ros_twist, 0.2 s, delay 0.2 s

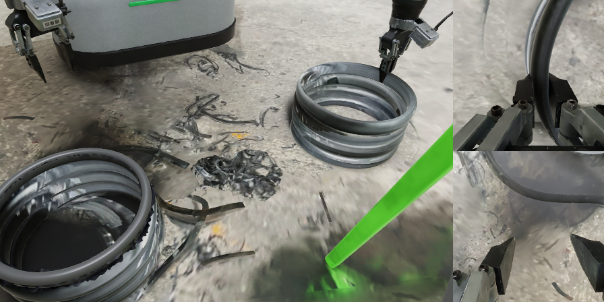R 294 -282 202, 5 2 -100, 39 -92 0, 55. L 472 437 118, 9 -2 -100, 20 -98 4, 13. Camera 946 -231 530, -65 32 -68, 43 90 2

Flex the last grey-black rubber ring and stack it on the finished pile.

right_twist: {linear: {x: 0.000, y: 0.000, z: 0.000}, angular: {x: 0.00, y: 0.00, z: 0.00}}
right_gripper: {position: 0.056}
left_twist: {linear: {x: 0.002, y: -0.006, z: 0.005}, angular: {x: -0.01, y: 0.00, z: 0.00}}
left_gripper: {position: 0.052}
